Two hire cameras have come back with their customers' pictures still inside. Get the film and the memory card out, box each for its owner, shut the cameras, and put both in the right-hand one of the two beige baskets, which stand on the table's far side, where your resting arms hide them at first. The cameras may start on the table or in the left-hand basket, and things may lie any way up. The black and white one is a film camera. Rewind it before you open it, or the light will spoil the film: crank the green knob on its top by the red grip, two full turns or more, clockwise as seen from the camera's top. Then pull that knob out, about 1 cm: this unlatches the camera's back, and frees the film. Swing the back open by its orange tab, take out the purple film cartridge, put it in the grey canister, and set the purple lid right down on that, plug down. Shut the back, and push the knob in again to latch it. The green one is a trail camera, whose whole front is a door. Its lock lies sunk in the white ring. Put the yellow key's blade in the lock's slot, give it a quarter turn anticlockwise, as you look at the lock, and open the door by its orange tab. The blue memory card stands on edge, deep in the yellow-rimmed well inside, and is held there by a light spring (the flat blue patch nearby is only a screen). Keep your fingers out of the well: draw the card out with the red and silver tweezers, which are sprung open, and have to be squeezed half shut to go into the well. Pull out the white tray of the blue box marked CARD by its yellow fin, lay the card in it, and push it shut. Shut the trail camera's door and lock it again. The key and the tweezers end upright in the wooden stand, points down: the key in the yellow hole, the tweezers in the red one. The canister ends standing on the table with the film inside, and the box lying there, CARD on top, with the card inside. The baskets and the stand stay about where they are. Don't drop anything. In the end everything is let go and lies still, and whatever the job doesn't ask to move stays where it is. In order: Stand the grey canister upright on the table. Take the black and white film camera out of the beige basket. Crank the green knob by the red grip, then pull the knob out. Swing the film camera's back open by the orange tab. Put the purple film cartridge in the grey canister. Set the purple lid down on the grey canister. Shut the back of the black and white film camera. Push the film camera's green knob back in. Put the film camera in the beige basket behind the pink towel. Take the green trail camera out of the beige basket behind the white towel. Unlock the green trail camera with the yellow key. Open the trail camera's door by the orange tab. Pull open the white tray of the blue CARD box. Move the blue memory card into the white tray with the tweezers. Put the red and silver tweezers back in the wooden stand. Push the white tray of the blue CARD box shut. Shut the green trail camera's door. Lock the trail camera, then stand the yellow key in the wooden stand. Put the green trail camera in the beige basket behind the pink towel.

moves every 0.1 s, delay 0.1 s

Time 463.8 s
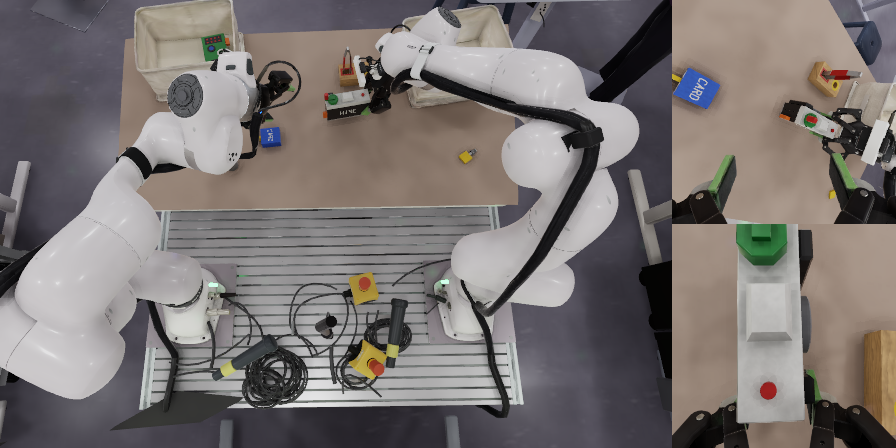C574 R520758418451587490481500598050e596645328 L468711391533581549563442552082e399642252

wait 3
R501508500
R502515501
R502518501
R501514501
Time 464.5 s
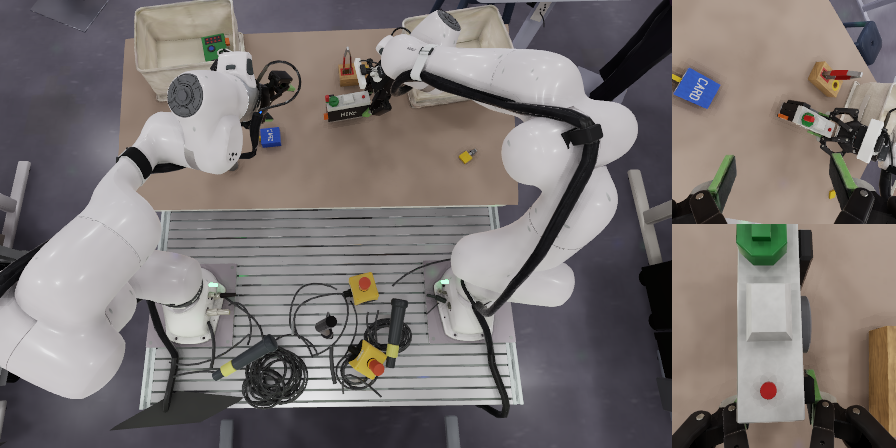C574 R521761418451587490481501598050e596646329 L468711391533581549563442552082e399642252

R500505500
hold
R500500500501500500514
R500500500501500500513
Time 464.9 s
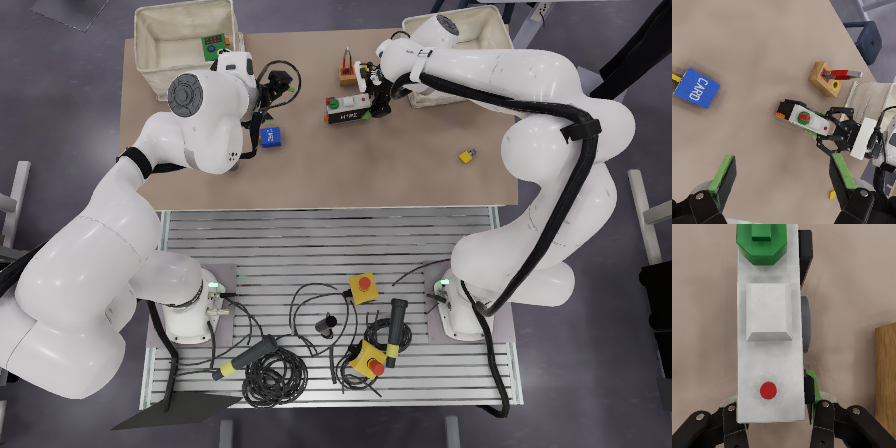C574 R521764418451587490481500598050e597647331 L468711391533581549563442552082e399642252

R500500500500500500513
R500501499500500500506
R504488499
R507475500
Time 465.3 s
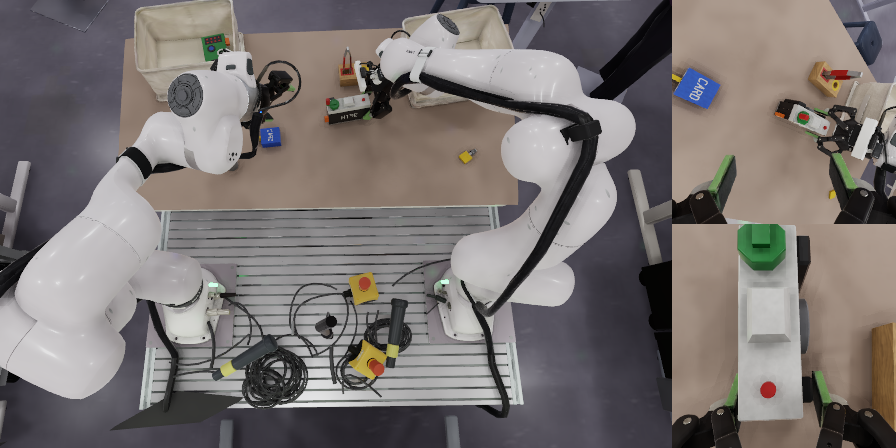C574 R521763418451587491481499598063e597646330 L468711391533581549563442552082e399642252

R508458499499500502500
R506454497499500503500
R504455497499499505500
R503456497498499506500
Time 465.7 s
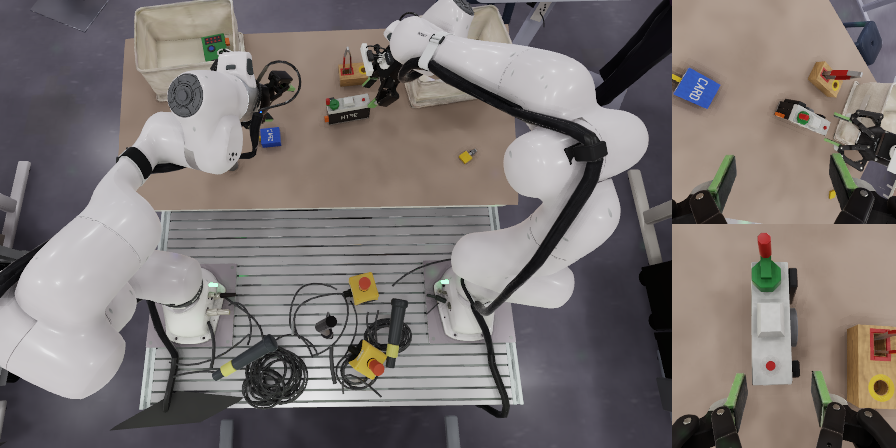C574 R524746419449585491481499598063e596642322 L468711391533581549563442552082e399642252

R503473498498500509500
R506490498498500511500
R507512497497500513500
R507519497497500514500
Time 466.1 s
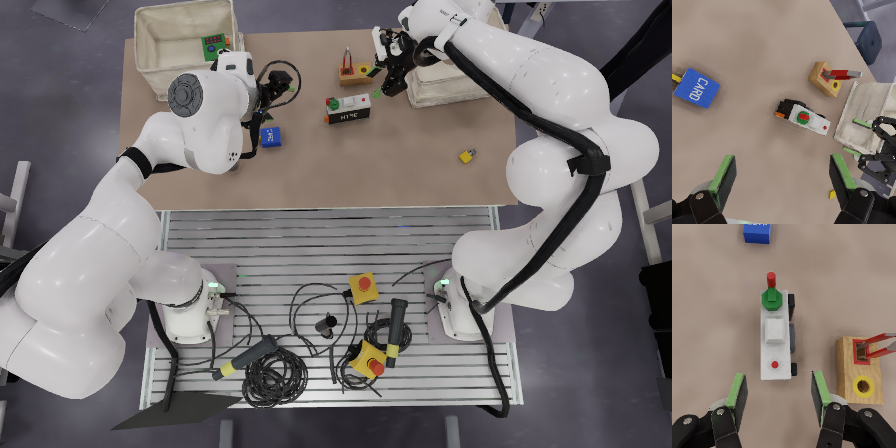C574 R525736418438578488481500598063e596640318 L468711391533581549563442552082e399642252

R504515499498500509500
R502506498
R498498498
R499500498
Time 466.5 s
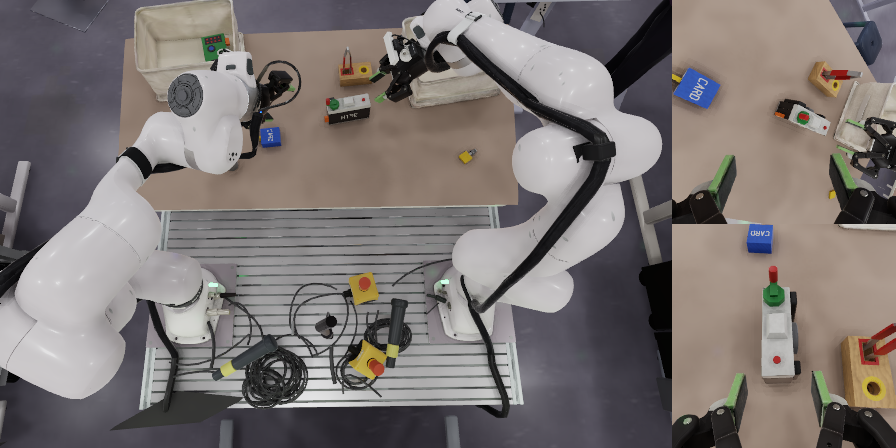C574 R527740418430570486481500598063e599642322 L468711391533581549563442552082e399642252

R501504499
R501503499
R501502499
R501502499
